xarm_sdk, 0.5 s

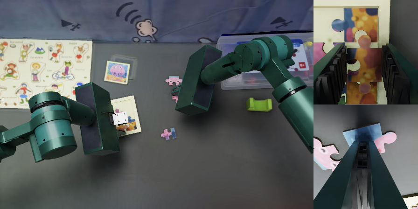R 463 -65 22, 11 34 -93, -96 28 -2, 2. L 361 95 24, 6 -26 -96, -97 -22 0, 28. Camera 221 -8 714, 28 0 -96, 0 -100 0
right.set_servo_cartesian([463.5, -65.3, 22.0, -179.0, 20.8, -105.7])
right.set_gripper_position(17)
left.set_servo_cartesian([361.2, 94.9, 23.7, -179.8, -15.7, -77.2])
left.set_gripper_position(301)

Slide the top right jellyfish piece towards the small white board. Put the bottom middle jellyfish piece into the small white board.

right.set_servo_cartesian([440.6, -36.5, 20.1, -179.2, 20.7, -101.4])
right.set_gripper_position(19)
left.set_servo_cartesian([364.8, 90.8, 22.9, -180.6, -15.4, -76.9])
left.set_gripper_position(461)
